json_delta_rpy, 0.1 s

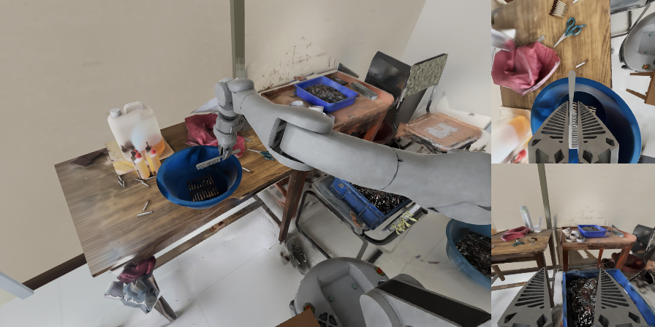R 335 -248 122, 92 3 -38, 3 -100 -1, 119. L 642 477 164, 29 5 -95, -95 -13 -30, 18. Camera -70 685 792, 68 -29 -68, -40 -92 0

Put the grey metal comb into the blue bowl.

{"left": {"position": {"x": 1.6, "y": 24.0, "z": -3.3}, "rotation": {"roll": -0.2, "pitch": -0.3, "yaw": 1.2}, "grip": 0.00}}
